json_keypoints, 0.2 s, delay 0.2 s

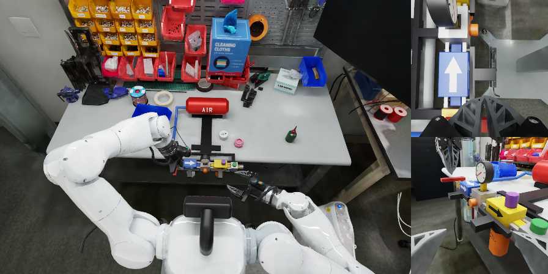R 319 -107 55, 46 85 -26, 88 -48 0, 69. L 355 125 79, 0 -27 -96, -100 -2 0, 0. Camera -143 2 1061, 56 2 -83, 5 -100 1
{"right": {"points": [263.8, -209.1, 85.9, 279.9, -85.9, 55.0, 358.3, -128.5, 55.0]}, "left": {"points": [354.1, 157.5, 194.7, 344.5, 125.1, 79.1, 364.5, 125.5, 79.1]}}

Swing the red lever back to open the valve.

{"right": {"points": [263.9, -209.2, 86.0, 279.6, -85.8, 55.2, 358.8, -128.7, 55.2]}, "left": {"points": [351.2, 160.8, 176.9, 341.2, 128.3, 61.3, 361.5, 128.7, 61.2]}}
